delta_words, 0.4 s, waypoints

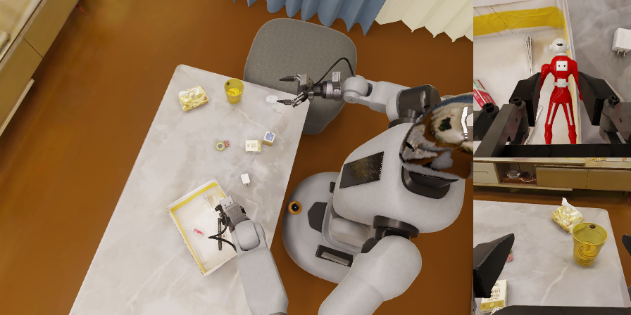R 179 1096 652, -95 28 15, 15 1 99, 98. L -29 1190 191, -24 86 46, 89 1 45, 38. Camera 1360, 1 95 31, 100 -1 0

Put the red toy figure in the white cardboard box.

R right 0 L left 20 down 74 near 70 tipnear 2 ccw 5 tipleft 1 close 38
